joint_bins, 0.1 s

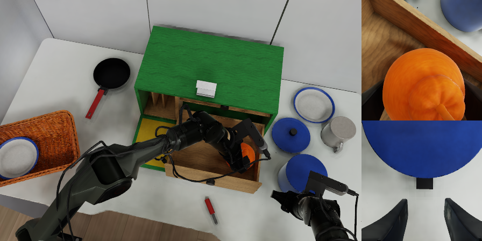R joints -3 78 -29 -7 28 15, 241 -332 81, 27 -7 -96, -24 -97 1, 42. L joints -45 137 -115 -20 49 20, 351 -157 88, 7 -50 -86, -84 -50 23, 76. Camera 12 -48 990, 42 8 -91, 20 -98 0

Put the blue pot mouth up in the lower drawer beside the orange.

128 128 128 128 128 128 108 128 128 130 127 126 130 179
